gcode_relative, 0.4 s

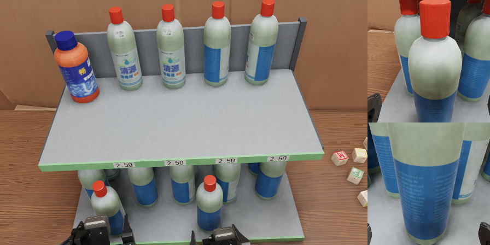R 286 -16 90, 96 17 -20, 18 -98 1, 90. L 274 218 159, 96 18 -20, 18 -98 -1, 90. Camera -9 8 793, 67 6 -74, 4 -100 -5

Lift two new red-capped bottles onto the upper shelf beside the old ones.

T1 G91 G1 X12.7 Y5.0 Z-3.5 A-0.1 B0.2 C1.3 S90.5
T2 G91 G1 X10.1 Y-3.3 Z-10.4 A-0.1 B0.3 C-1.4 S90.3
